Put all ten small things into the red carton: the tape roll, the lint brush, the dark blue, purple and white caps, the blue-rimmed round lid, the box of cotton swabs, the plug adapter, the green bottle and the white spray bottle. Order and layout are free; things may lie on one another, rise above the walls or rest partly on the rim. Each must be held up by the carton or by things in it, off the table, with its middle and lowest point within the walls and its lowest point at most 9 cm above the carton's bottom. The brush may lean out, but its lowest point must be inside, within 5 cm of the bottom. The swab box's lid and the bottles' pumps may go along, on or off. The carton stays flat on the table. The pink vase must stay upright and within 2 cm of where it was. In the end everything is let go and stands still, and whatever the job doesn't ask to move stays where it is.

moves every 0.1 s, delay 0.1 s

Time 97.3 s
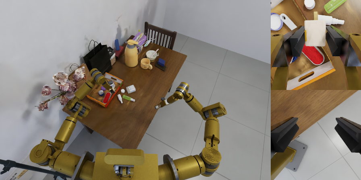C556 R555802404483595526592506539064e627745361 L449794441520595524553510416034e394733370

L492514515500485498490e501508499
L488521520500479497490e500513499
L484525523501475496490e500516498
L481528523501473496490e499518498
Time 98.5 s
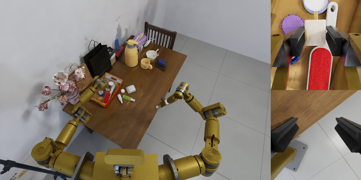C556 R555802404483595526592506539064e627745361 L432818464506591541599500486034e394748367

hold
hold
hold
L500504501
L500509501
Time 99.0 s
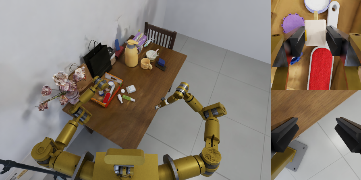C556 R555802404483595526592506539064e627745361 L432818464506591541599500486034e394748367

L500510499
L500509499
L500508500
L500508500
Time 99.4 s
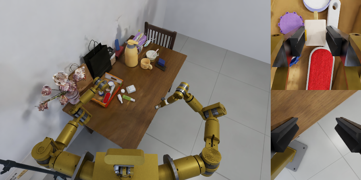C556 R555802404483595526592506539064e627745361 L432822464506591541599500486034e395749367

L500507499
L500506499
L499503500500500500514
L499501500500500500513
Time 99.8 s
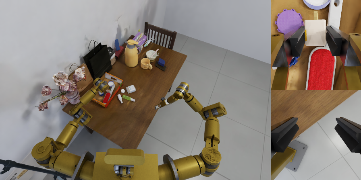C556 R555802404483595526592506539064e627745361 L432824464506591541599500486034e395751367

L500500500500500500511
hold
hold
hold
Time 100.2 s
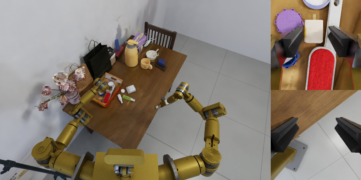C556 R555802404483595526592506539064e627745361 L433824464506591541599500486045e395750367

hold
L500494500
L500488500
L500477501
L500469501
L506464500501503500500
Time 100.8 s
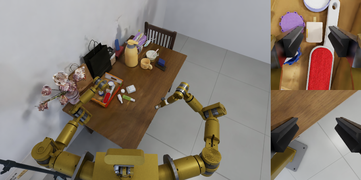C556 R555802404483595526592506539064e627745361 L432818464505591541599500487045e395748367

L512463497502505500500
L517462495502507500516
L520463494502509501516
L513478498502505500510
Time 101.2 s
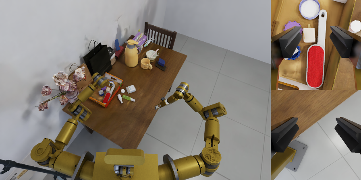C556 R555802404483595526592506539064e627745361 L437803461508590542598501478055e394742369

L505493500
hold
hold
hold
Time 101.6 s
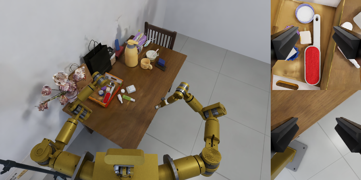C556 R555802404483595526592506539064e627745361 L440799461510590543597501475060e395740369

L500501500500501500500e500500500
L503502499500504501500e500501500
L507504497500507501500e501502500
L511507495500510501500e501504499
L513509494499513502500e501505499
L516510493499516502500e502505499
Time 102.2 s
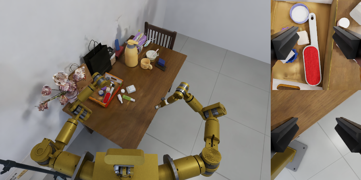C556 R555802404483595526592506539064e627745361 L443801459513590541593503463060e395741369

L519510492500518502500e500508499
L521511490501519502500e499510498
L521511489501521501500e499511498
L522512488502523501500e499511498
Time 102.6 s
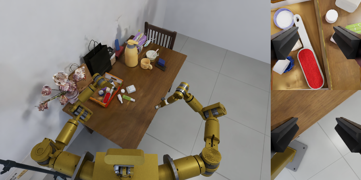C556 R555802404483595526592506539064e627745361 L451805456522590537578507438060e395744368

L524512487503523501500e500511498
L523511487503523501500e501510498
L523510487503523501500e502509498
L524509487504523500500e501509497
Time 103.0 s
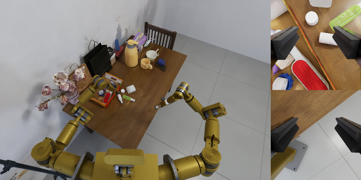C556 R555802404483595526592506539064e627745361 L461810450533589531551512415060e395749367

L523508487505522499500e500511497
L521508488506521499500e500511497
L520507488506519499500e500509497
L518506488505518500500e501507498
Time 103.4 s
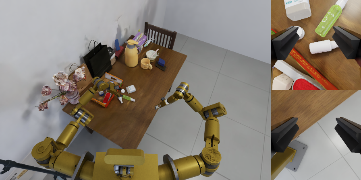C556 R555802404483595526592506539064e627745361 L470813445543586526520519404060e395752366

L516505490505517500500e502506498
L515503492505514499500e501507498
L512502492505511498500e499508498
L510502494504509499500e499507498
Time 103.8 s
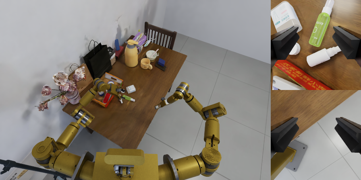C556 R555802404483595526592506539064e627745361 L477814441550584522497527404060e396755365

L507502496503507499500e501503499
L503500498501504499500e500502499
L501501498e500500500
hold
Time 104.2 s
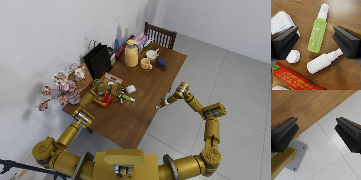C556 R555802404483595526592506539064e627745361 L479815439553582520489530405060e395757365

hold
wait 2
L500504502
L500508504
L500510504
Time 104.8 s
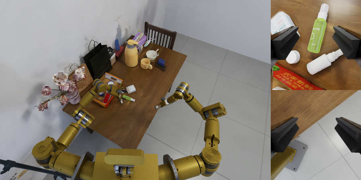C556 R555802404483595526592506539064e627745361 L479816440553582520489530405060e396757365

L500510503
L500507502
L500507501
L501508502
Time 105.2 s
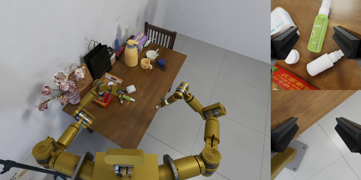C556 R555802404483595526592506539064e627745361 L479819441553582520489530405060e397757365

L501508502
L501505501
L500504501
L500505501
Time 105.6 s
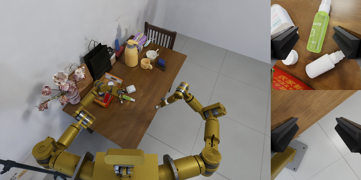C556 R555802404483595526592506539064e627745361 L479822442553582520489530405060e398757364

L500505501
L501505501
L501504501
L500503500
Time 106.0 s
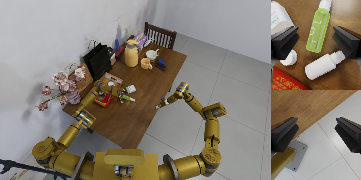C556 R555802404483595526592506539064e627745361 L480824443553582520489530405060e398757364

L500502500
L501503501
L500503501
L500502500
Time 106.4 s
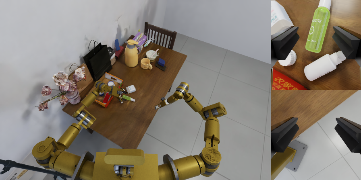C556 R555802404483595526592506539064e627745361 L480826443553582520489530405060e399757364

L500502501
L500503501
L501502500
L501502500
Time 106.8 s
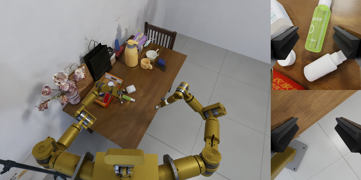C556 R555802404483595526592506539064e627745361 L479827443553582520489530405060e399757364

L500502501
L500502501
L501502500
L501502500
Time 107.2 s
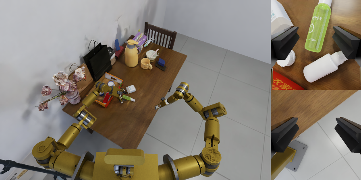C556 R555802404483595526592506539064e627745361 L480827444553582520489530405060e400756364

L500502500
L500502501
L500501501501500500461
L500500500500500500461
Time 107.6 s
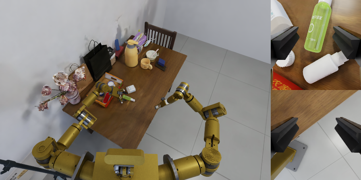C556 R555802404483595526592506539064e627745361 L480828444553582520489531405054e400756364

L501501499500500500473
L500500500500500500489
L500501499500500500490
L500500500500500500491
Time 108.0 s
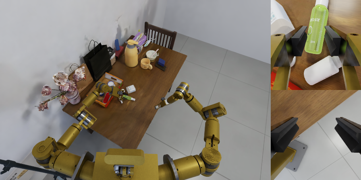C556 R555802404483595526592506539064e627745361 L480828444554582520489531406031e400757364

hold
hold
hold
hold
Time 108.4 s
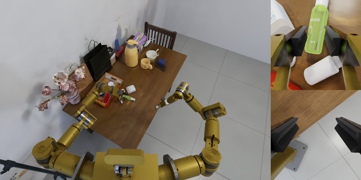C556 R555802404483595526592506539064e627745361 L480828444554582520489531406031e400757364

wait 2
L500494498
L500488497
L499479494
L499471492
L492466493501498500490
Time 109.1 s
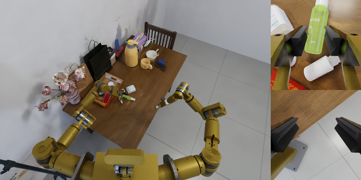C556 R555802404483595526592506539064e627745361 L480822441553582519488530405031e397757364

L487463495501495499490
L483462497500493499490
L479462499500492499490
L478461500501492498490
